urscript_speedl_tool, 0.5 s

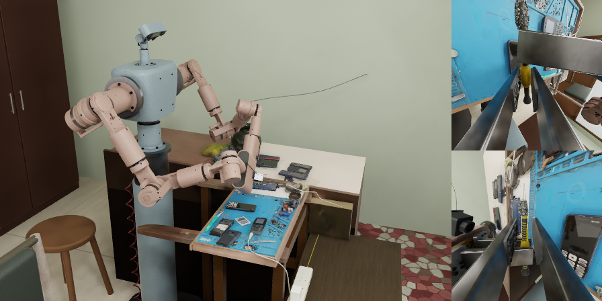R 119 753 1673, 33 63 70, -18 77 -61, 20. L 86 755 1690, -17 79 -59, -21 -61 -76, 13. Camera 858, 0 34 94, 100 0 0

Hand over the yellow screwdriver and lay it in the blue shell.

speedl(in_tool([0.000, 0.003, -0.035, 0.00, 0.00, 0.00]), a=5) # right
rq_move(169) # right
speedl(in_tool([0.000, 0.000, 0.000, 0.00, 0.00, 0.00]), a=5) # left
rq_move(240) # left
